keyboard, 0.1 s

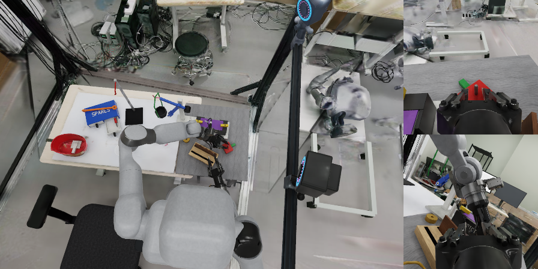R 73 1141 302, -24 10 97, 83 -49 26, 32. L 184 1237 394, 75 64 -14, -19 0 -98, 28. Camera 1294, 1 93 36, 100 -1 0

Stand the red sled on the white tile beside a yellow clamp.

R> x1
